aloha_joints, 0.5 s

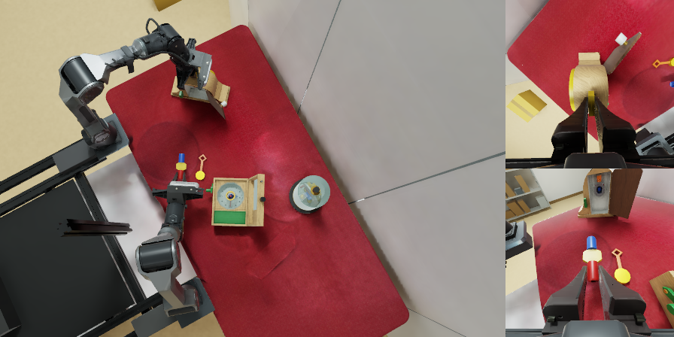R joints 73 116 -27 12 -51 2, 155 60 64, 40 75 -52, 85 -52 -9, 17. L joints 10 101 -74 -9 61 52, 357 321 171, 13 -10 -99, -64 -77 -1, 9. Camera 283 -223 1397, 8 14 -99, 88 -48 0
[0.169, 1.754, -1.286, -0.164, 1.066, 0.903, 0.09, 1.271, 2.020, -0.473, 0.204, -0.899, 0.035, 0.17]

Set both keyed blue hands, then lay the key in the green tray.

[0.167, 1.753, -1.284, -0.167, 1.072, 0.898, 0.00, 1.175, 2.068, -0.689, -0.051, -0.871, 0.497, 0.00]
